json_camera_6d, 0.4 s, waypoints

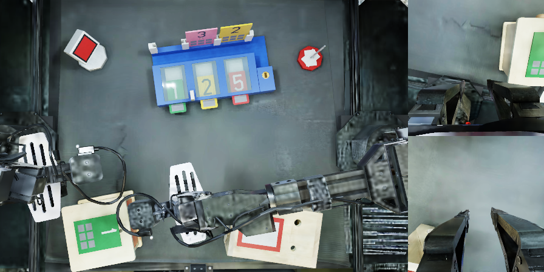R -52 135 694, -27 9 96, -18 -98 4, 27. L -295 76 640, -2 5 100, 20 98 -5, 29. Camera 853, 2 -5 -100
{"right": {"position": [-0.052, 0.135, 0.694], "rotation": [-0.947, 0.161, -0.278, -0.179, -0.983, 0.042], "gripper": 0.027}, "left": {"position": [-0.295, 0.076, 0.640], "rotation": [0.979, -0.202, 0.034, 0.204, 0.978, -0.046], "gripper": 0.029}}

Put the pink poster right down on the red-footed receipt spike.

{"right": {"position": [0.027, -0.004, 0.661], "rotation": [-0.972, 0.142, -0.185, -0.154, -0.987, 0.051], "gripper": 0.028}, "left": {"position": [-0.296, 0.076, 0.640], "rotation": [0.979, -0.203, 0.035, 0.204, 0.978, -0.046], "gripper": 0.030}}
